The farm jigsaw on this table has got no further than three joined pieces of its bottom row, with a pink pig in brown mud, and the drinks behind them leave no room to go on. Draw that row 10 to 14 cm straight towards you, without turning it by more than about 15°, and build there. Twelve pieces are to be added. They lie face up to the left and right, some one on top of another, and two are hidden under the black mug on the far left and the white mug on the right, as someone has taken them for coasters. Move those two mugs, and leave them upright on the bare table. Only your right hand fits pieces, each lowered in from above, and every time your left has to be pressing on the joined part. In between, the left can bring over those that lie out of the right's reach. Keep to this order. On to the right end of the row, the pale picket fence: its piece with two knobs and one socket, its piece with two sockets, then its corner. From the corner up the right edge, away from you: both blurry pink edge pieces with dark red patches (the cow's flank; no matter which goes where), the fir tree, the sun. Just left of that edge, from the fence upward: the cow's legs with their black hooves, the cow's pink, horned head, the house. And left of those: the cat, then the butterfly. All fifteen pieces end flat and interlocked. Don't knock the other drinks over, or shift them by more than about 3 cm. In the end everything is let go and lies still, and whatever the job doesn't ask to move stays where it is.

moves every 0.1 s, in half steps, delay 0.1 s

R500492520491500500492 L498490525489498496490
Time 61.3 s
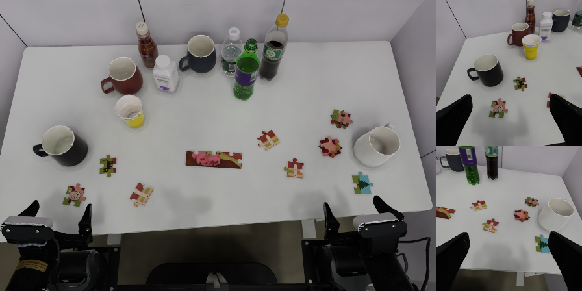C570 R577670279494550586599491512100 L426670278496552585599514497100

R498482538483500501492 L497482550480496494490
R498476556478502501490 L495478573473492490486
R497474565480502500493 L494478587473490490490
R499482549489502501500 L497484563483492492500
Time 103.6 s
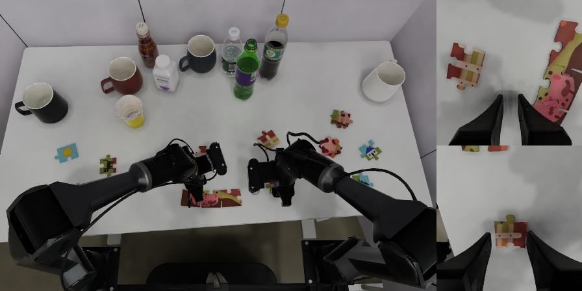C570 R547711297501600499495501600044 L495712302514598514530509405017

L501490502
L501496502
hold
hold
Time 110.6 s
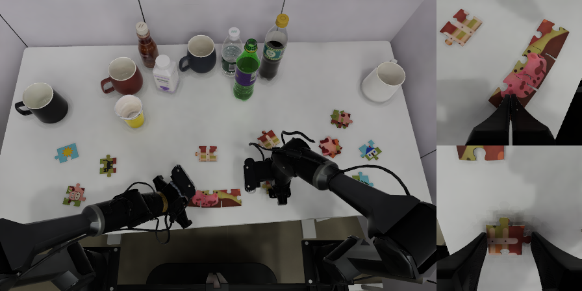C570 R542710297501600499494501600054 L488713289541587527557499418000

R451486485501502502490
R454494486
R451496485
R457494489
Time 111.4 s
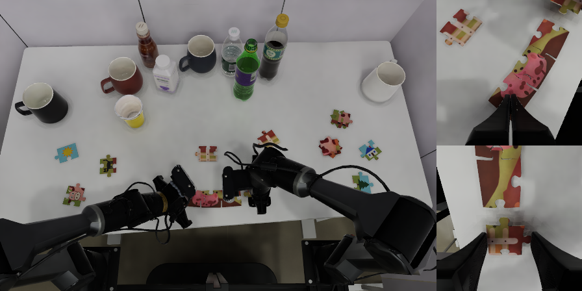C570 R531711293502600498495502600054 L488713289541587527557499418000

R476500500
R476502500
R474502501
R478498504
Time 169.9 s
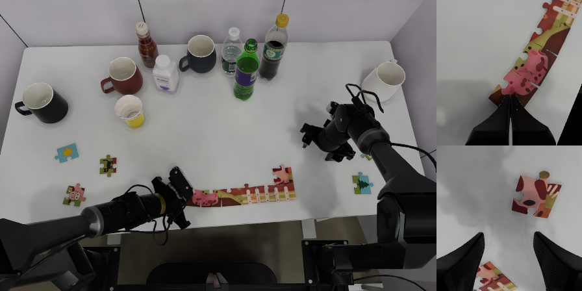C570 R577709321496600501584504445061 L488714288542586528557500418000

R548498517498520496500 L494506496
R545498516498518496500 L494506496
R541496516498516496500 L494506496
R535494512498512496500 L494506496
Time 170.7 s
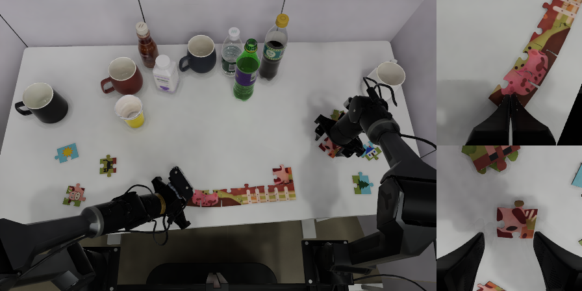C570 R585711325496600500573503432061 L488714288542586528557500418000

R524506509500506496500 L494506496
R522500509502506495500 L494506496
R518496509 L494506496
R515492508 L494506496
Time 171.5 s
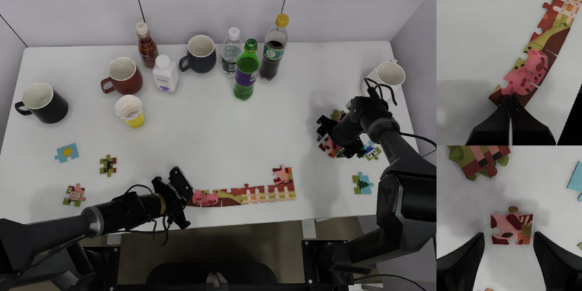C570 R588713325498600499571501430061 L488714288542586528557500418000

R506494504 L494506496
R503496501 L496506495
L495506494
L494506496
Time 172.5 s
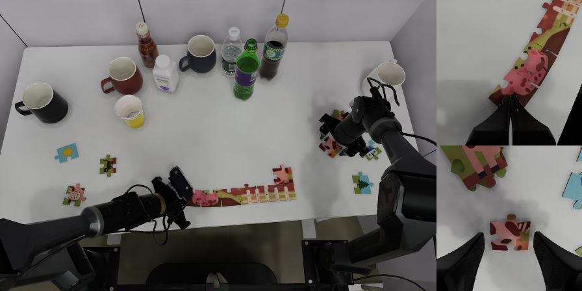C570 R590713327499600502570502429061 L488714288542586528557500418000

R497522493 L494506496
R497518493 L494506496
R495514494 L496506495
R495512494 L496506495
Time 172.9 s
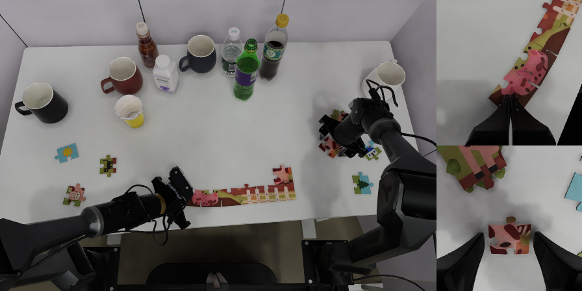C570 R590714327499600502570502429061 L488714288542586528557500418000

R495510494 L494506496
R495510494 L494506496
R495508494 L494506496
R496506495 L494506496
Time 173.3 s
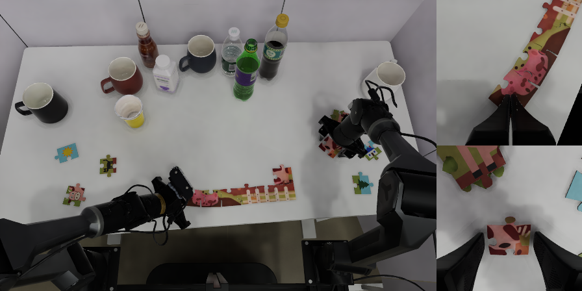C570 R590715326499600501570502429061 L488714288542586528557500418000

R496504497 L494506496
R496506497498500501483 L494506496
R498506496497500499483 L496506495
R496490497497500499492 L495506494
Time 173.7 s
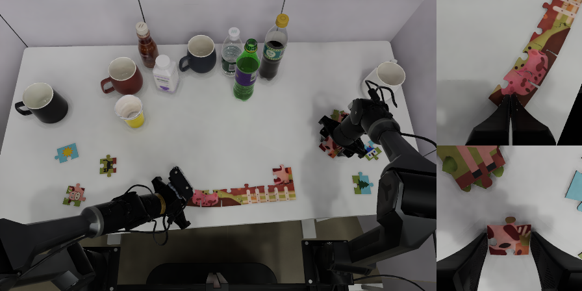C570 R590715326499600501570502429051 L488714288542586528557500418000

R496474497498500501494 L494506496
R486464493498492501494 L494506496
R475454494498484501494 L494506496
R457456494500472500490 L494506496
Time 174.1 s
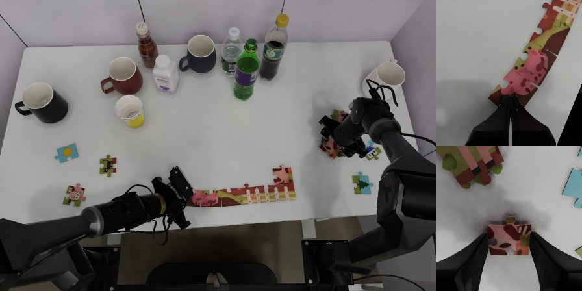C570 R589713326499600500571501430051 L488714288542586528557500418000

R447464492500466500490 L494506496
R437476488502460499490 L494506496
R433482485502456499490 L494506496
R432488481500454500490 L496506495
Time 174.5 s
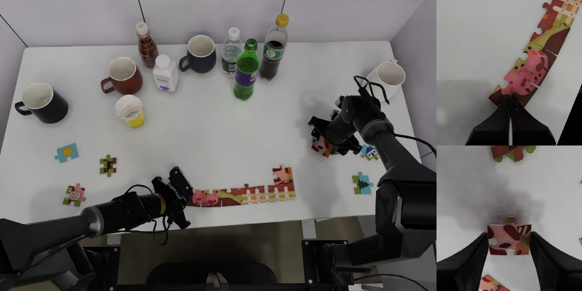C570 R580709324499600500583501444051 L488714288542586528557500418000

R432492481500452500490 L496506495
R432492481500452500490 L494506496
R432492481500452500490 L494506496
R432492481502454499490 L494506496
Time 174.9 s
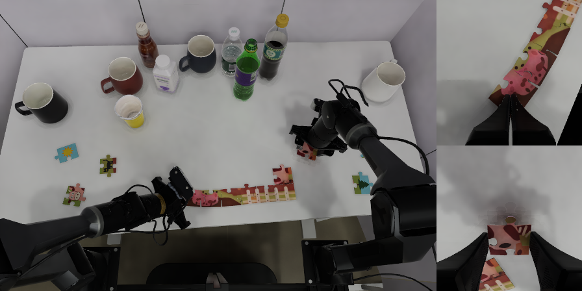C570 R569709322498600499594501467051 L488714288542586528557500418000

R436492481502456499490 L494506496
R454492486502468499490 L494506496
R464496490502472499490 L494506496
R467500491502476499490 L494506496
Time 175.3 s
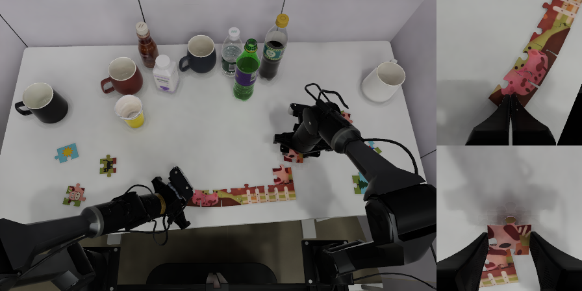C570 R559709319498600499599501489051 L488714288542586528557500418000

R469502490502476499490 L494506496
R472502493502478499490 L494506496
R481502498502484499490 L494506496
R487506500502488499490 L494506496
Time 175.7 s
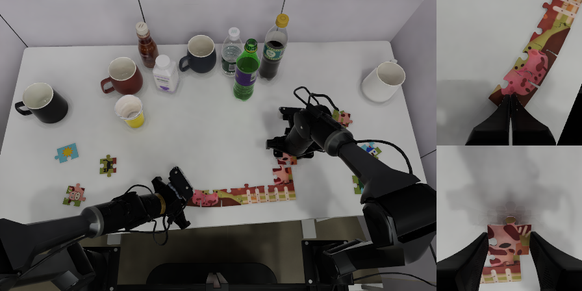C570 R555709317498600499600502498051 L488714288542586528557500418000

R488510499499490498490 L494506496
R488512499499490498490 L494506496
R488514499501490497490 L494506496
R490514498502490499490 L494506496
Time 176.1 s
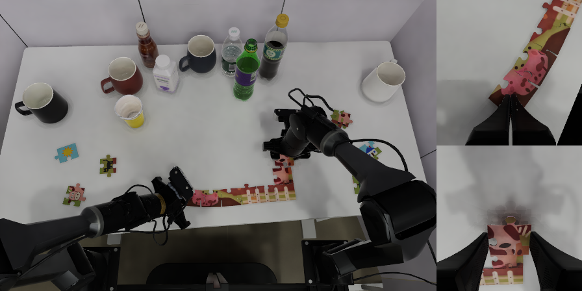C570 R553711317499600498600501502051 L488714288542586528557500418000

R493508499502492499490 L494506496
R496502502502494499490 L496506495
L496506495
L494506496
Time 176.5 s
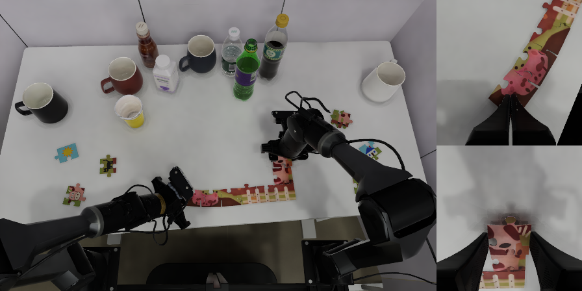C570 R552712317499600499600502504051 L488714288542586528557500418000

L494506496
L494506496
L494506496
L494506496
L494506496
L494506496
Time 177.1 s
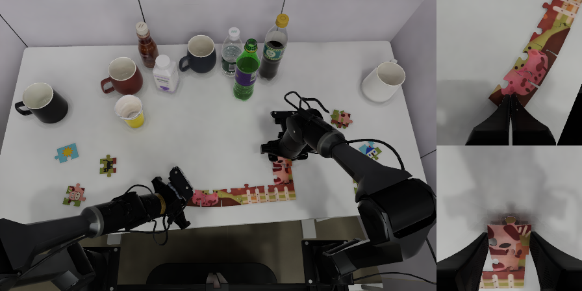C570 R552712317499600499600501505051 L488714288542586528557500418000

R498504501 L496506495
R497508499500498500490 L496506495
R497512499 L494506496
R501512497 L494506496
R503510496 L494506496
R503506496 L494506496
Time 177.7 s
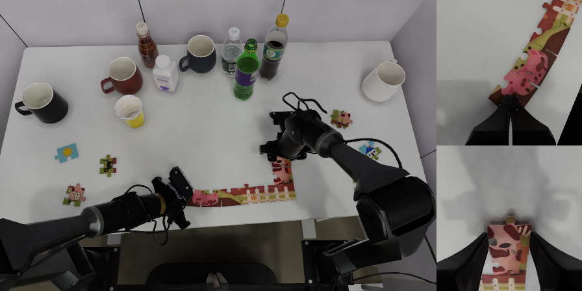C570 R552714317499600499600501507051 L488714288542586528557500418000

R501504497 L494506496
R503504496 L494506496
R503506496 L494506496
R501506497 L494506496
R502508499 L494506496
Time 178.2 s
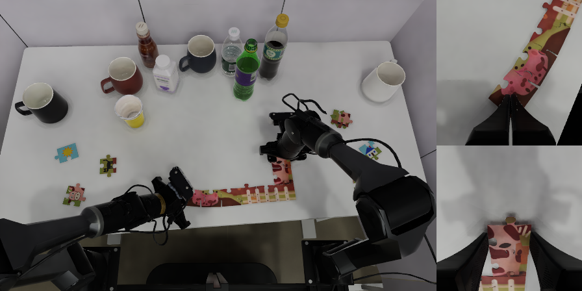C570 R552715317499600499600501507051 L488714288542586528557500418000

R502508499 L494506496
R502506499 L494506496
L494506496
L494506496
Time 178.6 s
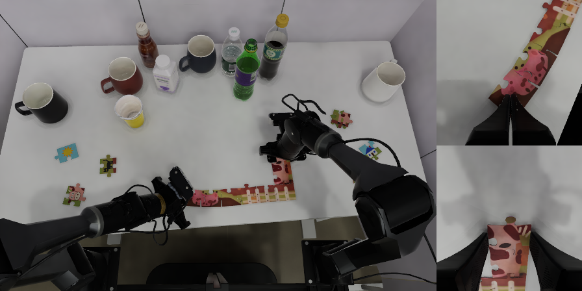C570 R552715317499600499600501507051 L488714288542586528557500418000

L494506496
L494506496
L496506495
L494506496
L494506496
R500502500500500500514 L494506496
R500500500500500500513 L496506495
R500500500500500500508 L494506496
L494506496
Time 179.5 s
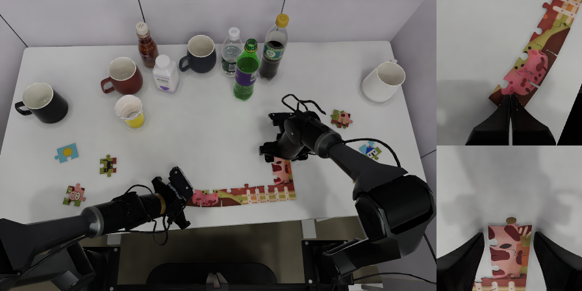C570 R552715317499600500600501507062 L488714288542586529557500418000

R501484497 L494506496
R501470497 L494506496
R514460493497512499500 L502490499
R528452494500524500500 L510476502
R541458489500536500500 L501460506499500503514
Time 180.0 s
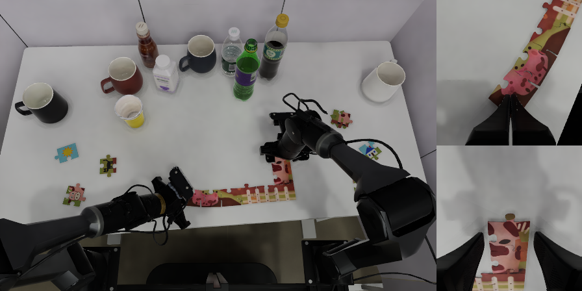C570 R553713316499600499600501505062 L487714288541587528557500418000

R550466488501544502500 L491448509502500504506
R556478483500548500500 L474442521506502504500
R556486478500548500500 L461442534510500507500
R550490479498546501500 L445456539510502511510
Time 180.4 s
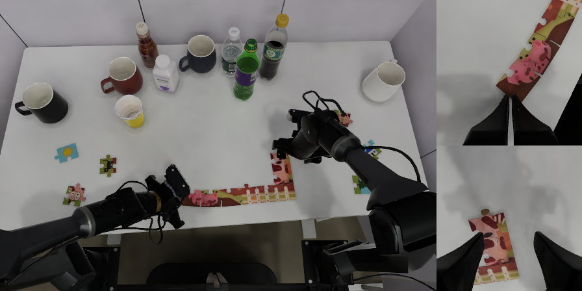C570 R560709315499600500599501483062 L481711288534591526556503418002

R545490483500540500500 L437466540510502511510
R540490486501536502500 L435472541510502513505
R538490487501536502506 L436474543508502512508
R539490488501534502506 L434478542506502513508
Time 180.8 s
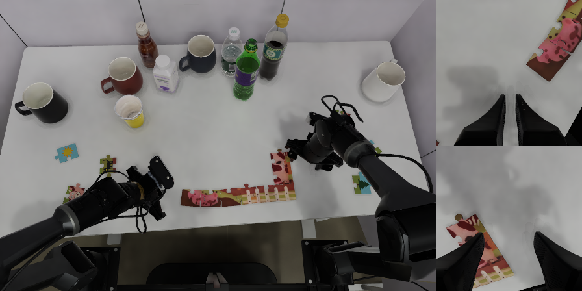C570 R569709312499600499592500461065 L467709294522594527556511418015

R536490487501536502500 L433478545507504514500
R524490491501526502500 L460476537508504507500
R524490491501526502500 L458474537508504507508
R528490489501528502500 L450474543506504508508
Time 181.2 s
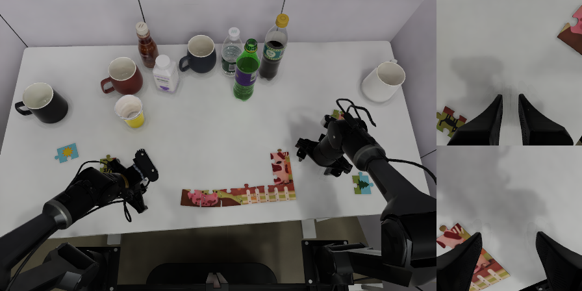C570 R574709310499600499585500448068 L455709297513596525554514417023

R532490487501534502500 L436476548505504511500
R522490490501526502500 L459478539505504506500
R523490492501526502500 L456482538503504507507
R526490490501528502500 L446484541499504507507
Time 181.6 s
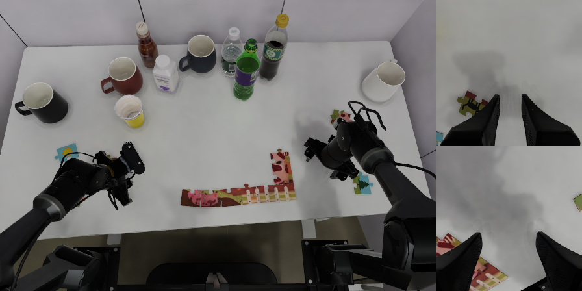C570 R578709309499600499577500436068 L445708301507597523552517416030

R532492489501532502500 L431484546498506510500
R523492492501526502500 L454484539501506506500
R524492491503526501500 L452484538500506504508
R526490490503528501500 L443486542498504505508
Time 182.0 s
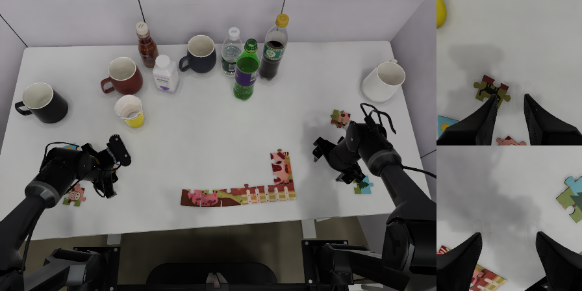C570 R583709308499600499568500427068 L435708305502598519549515414037

R532490487503534501500 L427486547496506506500
R523490492503526501500 L452486538500504504500
R523492492503526501505 L450486539499506503507
R527492492503528501505 L440486541498504501507
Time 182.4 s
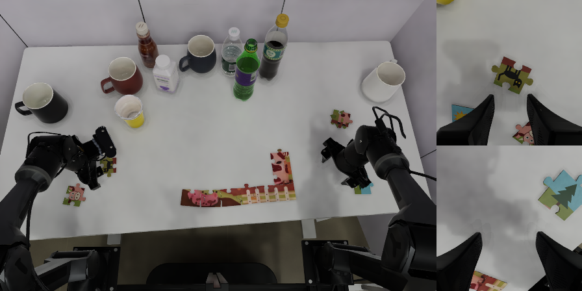C570 R587709306500600499558500419069 L425708308499599514547512413042

R533492491503532501500 L425486546496506502500
R523490493504524503500 L447486538
R525490493504526503500 L447490538498506501508
R530492493503530501500 L438492542498506501508
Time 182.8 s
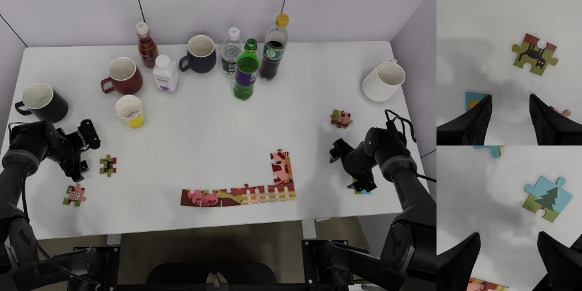C570 R593709304500600499546499411072 L414709313499600508545507411051

R532492492503534501500 L428494545496506500500
R539492488503540501500 L435504541497506499500
R542494487504544503500 L448512535
R532494492504534503500 L467508529502504499500
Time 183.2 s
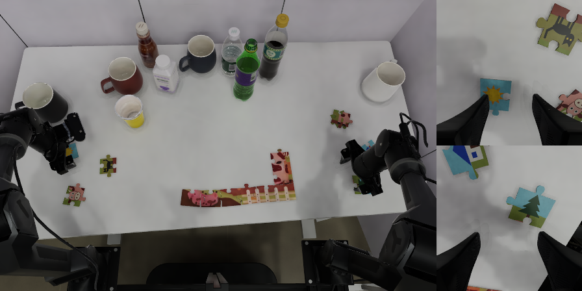C570 R599709302500600499528499404072 L403711316500600501544501410055

R528496494504530503500 L483496526
R523498493503528501500 L492488526507502501500
R523500493503528501500 L495486522507500501500
R520500495501526502500 L496486520507500501500
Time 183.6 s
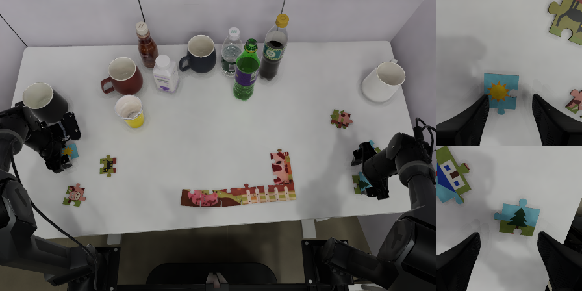C570 R604709301500600500516500401072 L401713317500600500543500410055

R512500497502518504500 L496486520507500501500
R508504498502514504500 L499490516507500501500
R507506501501512502500 L499494512
R507510501501512502500 L499496507
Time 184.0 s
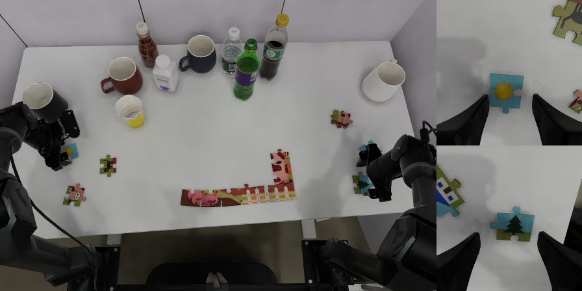C570 R606710300500600500508500400072 L401712319500600502543502410055

R506512499501514502500 L498496505
R505508497501512502500 L498498505
R502504499501510502500 L499498503
R500500500501508502500
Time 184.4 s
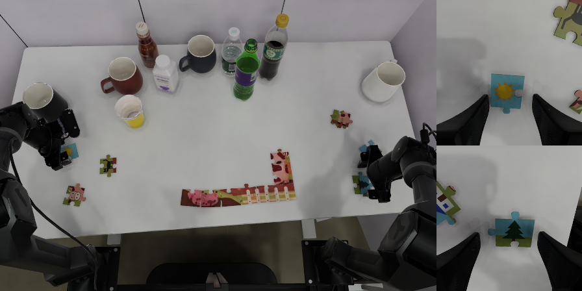C570 R607712300500600500504500400072 L401712319500600502543502410055

R498498501501506502500
R498498501501506502500
hold
R500508500501506502500 L502502504501508502500
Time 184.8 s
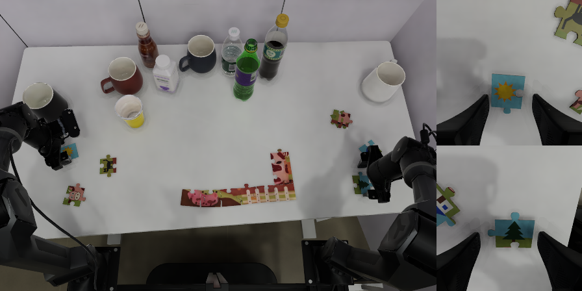C570 R608712300500600500502500400072 L401712319500600503543503410055

R501516497501506502500 L503506507499512503500
R499520498501506502500 L504508509499516503500
R499520498 L502510508496516502500
R500514500 L500512504496512502500
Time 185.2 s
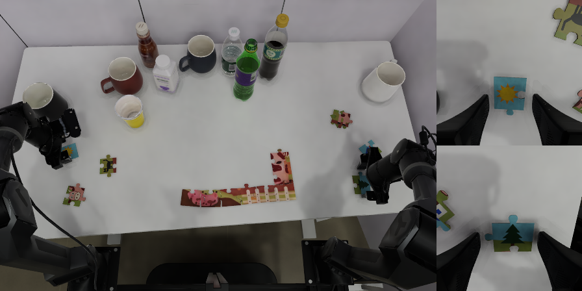C570 R608714299499600500500500400072 L401711320500600504539504408055

R500508500 L501516502496508502500
R500504500 L500520500496506502500
R500504500 L499524498496506502500
R498504501 L500522496496506502500
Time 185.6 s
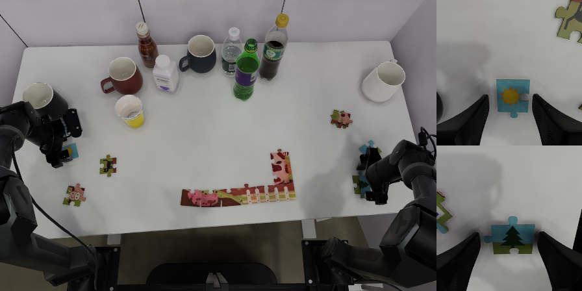C570 R608715299499600500499500400072 L401712322499600505535505407055

R498504501 L501520493494504501500
R500504500 L502516490494504501500
R500504500 L502514490494504501500
R498504501 L502514490494502501500
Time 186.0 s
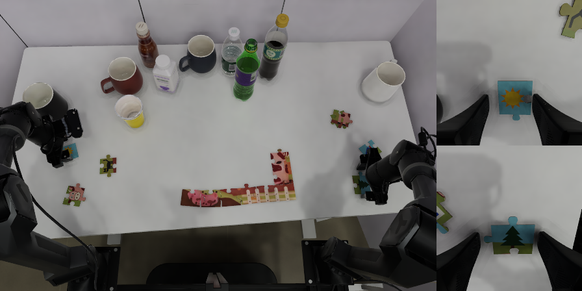C570 R608715299499600500499500400072 L401713322499600505534505406055

R498504501 L502512490494502501500
R500504500 L503510492
R500504500 L502506495
R498504501 L501504497
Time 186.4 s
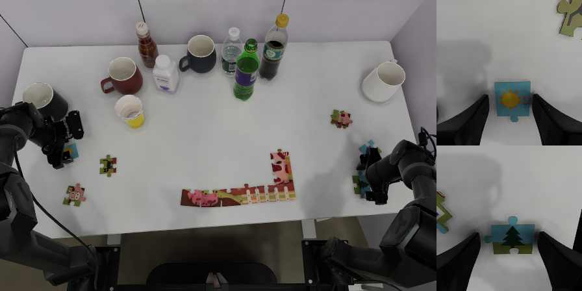C570 R608715299499600500499500400072 L401715321499600503533503406055

R498504501
R500504500
R498504501
R498504501500502500483 L500500500500500500482
R500504500500502500483 L500500500500500500482
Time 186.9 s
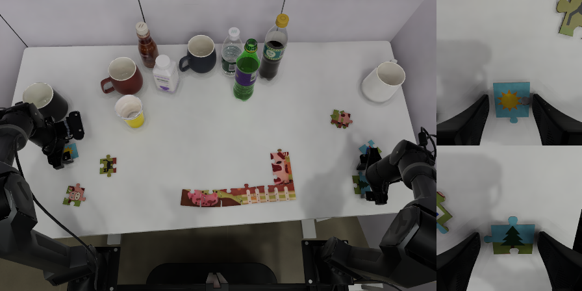C570 R608715299499600500499500400068 L401715321499600503533503406050

R500490500500502500492 L500484500500500500491
R498474501500500500494 L500470500500500500493
R486462507501490502494 L515458495502500499493
R474452515501480502494 L530448493502502499494
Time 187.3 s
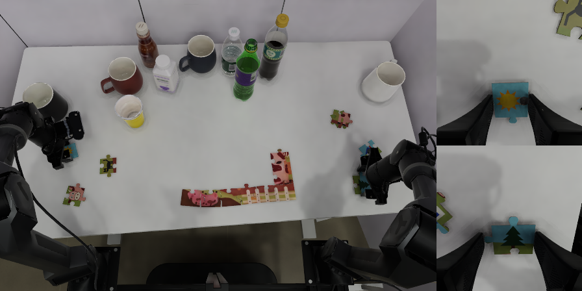C570 R608713299499600500498500400062 L402713320499600502533502406037

R464460521500472500490 L554456492
R457470522502466499490 L573468490502502499500
R463478520502468499504 L570478489
R500500500500500500500 L500500500
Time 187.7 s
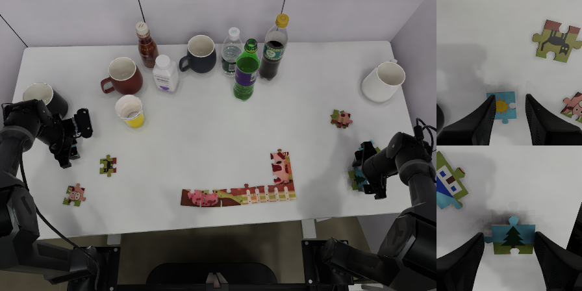C570 R602709302499600500513500401062 L412708320499600503531503405037

R500500500500500500500 L500500500
hold
R494498501 L506496504
L504496503
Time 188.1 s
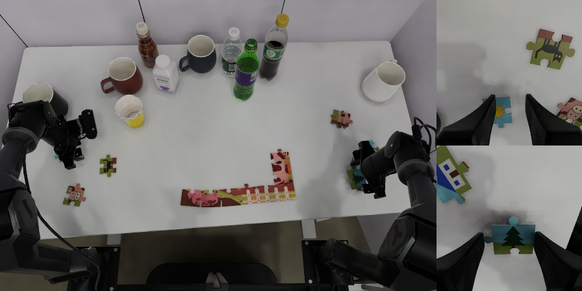C570 R602709302499600500513500401062 L412709319499600502531502405037

L501496502
R496498500 L501494502
R485496505500488500490 L529492491507498501495
R475494512500478500490 L554490479512496501495
R468492517500472500490 L573488472517494503500
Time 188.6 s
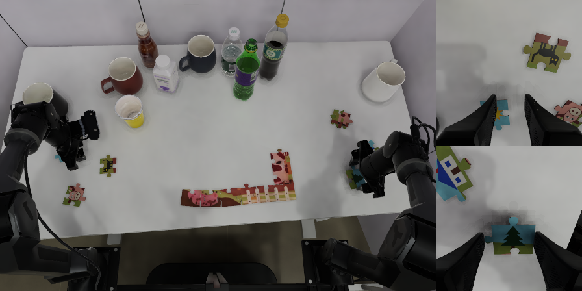C570 R601709303499600500516500401062 L415709318499600503532503405034

R476492514500478500490 L553490482514494502500
R475490516502478499490 L556492483513492500494
R473490517500474500490 L563494479514492496494
R467490520500470500490 L577494475517490494500
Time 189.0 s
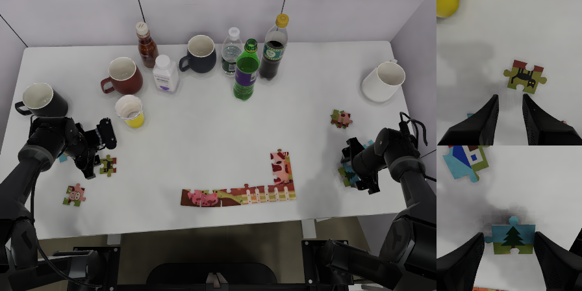C570 R595709305499600501530501404062 L427708313498599510534510407027

R476490516500476500490 L556494483514492496500
R476494514500478500490 L556494483512492492494
R472494515500474500490 L563494479513492490494
R468494517500470500490 L577494475515492489500
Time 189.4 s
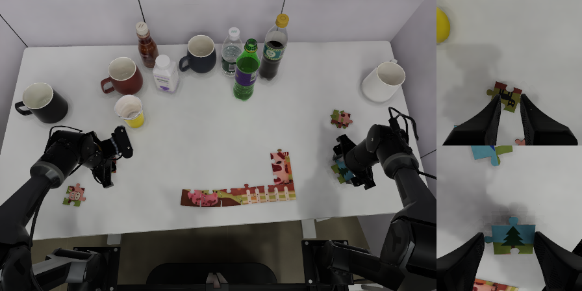C570 R591708307499600501542501409062 L438708309501599516538514409021

R476494516500476500490 L560494483513492490500
R476496516497478499490 L560494483512492488494
R473496517497474499490 L566494480510492484494
R466496518499470498490 L577494475511492481500
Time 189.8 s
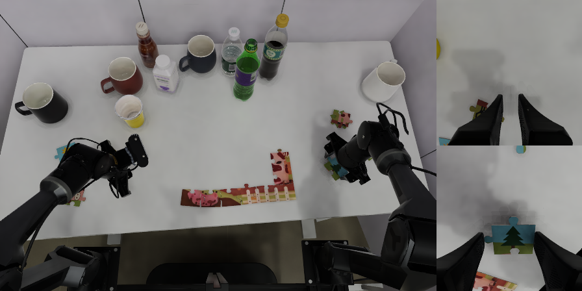C570 R587708310499600501552501415062 L448708305506598521542517411017

R476496514500476500490 L559494484508492485500
R476494516500476500490 L562494482508492483495
R475494518499474498490 L569494478506494480495
R469494519499470498490 L580494473507494477500
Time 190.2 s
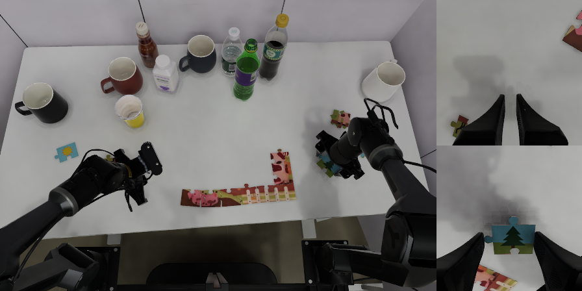C570 R582708312498600500565501424062 L460708300514596524546515413011

R476496514499478498490 L560492483507494481500
R478496515499476498490 L562492482504494480500
R475496516499474498490 L570492480502494477500
R469496519499468498490 L581494475502494475500
